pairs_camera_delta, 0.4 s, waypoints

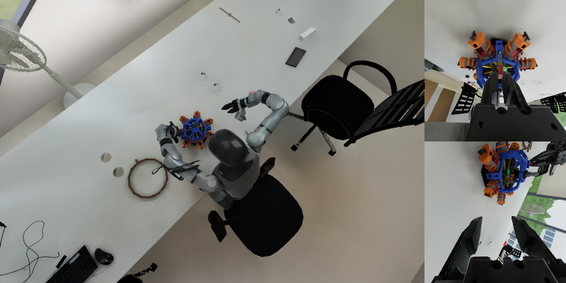R 78 -176 1193, -77 23 59, -63 -22 -74, 51. L -173 -46 1180, 37 3 93, -55 -80 24, 7. Camera 1235, -1 -30 -95

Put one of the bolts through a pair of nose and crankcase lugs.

R: position x=+0 y=-1 z=+1 grip=+1 | L: position x=+0 y=+4 z=+12 rotation rx=+0.0 ry=+0.3 rz=+0.2 grip=-7
